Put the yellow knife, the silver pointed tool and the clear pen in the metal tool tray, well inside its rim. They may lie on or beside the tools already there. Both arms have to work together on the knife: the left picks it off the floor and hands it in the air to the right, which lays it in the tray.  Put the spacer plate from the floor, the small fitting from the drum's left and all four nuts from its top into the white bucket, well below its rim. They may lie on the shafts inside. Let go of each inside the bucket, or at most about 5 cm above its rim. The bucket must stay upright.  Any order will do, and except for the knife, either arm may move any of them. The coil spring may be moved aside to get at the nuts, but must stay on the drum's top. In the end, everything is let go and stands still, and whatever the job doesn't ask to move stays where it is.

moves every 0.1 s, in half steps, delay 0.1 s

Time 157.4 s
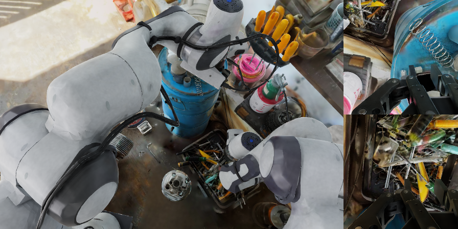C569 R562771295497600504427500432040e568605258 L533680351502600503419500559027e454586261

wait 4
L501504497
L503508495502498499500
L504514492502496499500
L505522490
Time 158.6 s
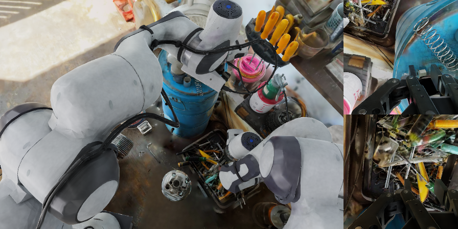C569 R562771295497600504427500432040e568605258 L534684351503600504419500559027e455587262

L501520496
L499518496
L499516496
L499512496
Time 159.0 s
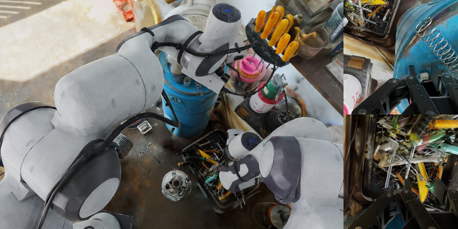C569 R562771295497600504427500432040e568605258 L534686351503600504419500559027e455587262

L499508496
L502506499
L506504504
L506504504
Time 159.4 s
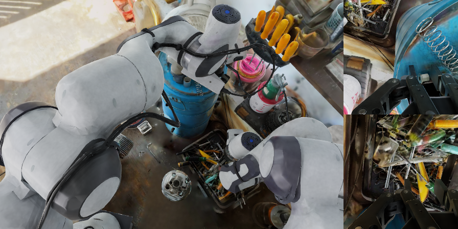C569 R562771295497600504427500432040e568605258 L534687351503600504419500558027e455588263

L506504504
L506502504
L506502504
L504502505500498500472
L503502503500498500472
